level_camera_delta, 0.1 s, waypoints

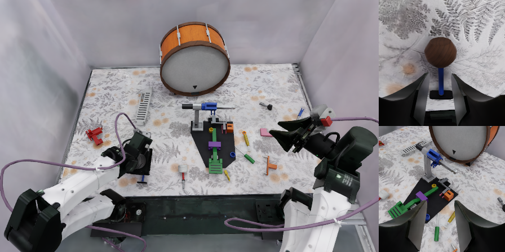R 263 573 331, -68 8 73, 73 0 68, 39. L -205 822 287, 2 92 38, 100 2 -9, 32. Camera 853, -2 86 51, 100 2 0

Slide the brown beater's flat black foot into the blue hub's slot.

R500500500500500499499 L501507502498502500499
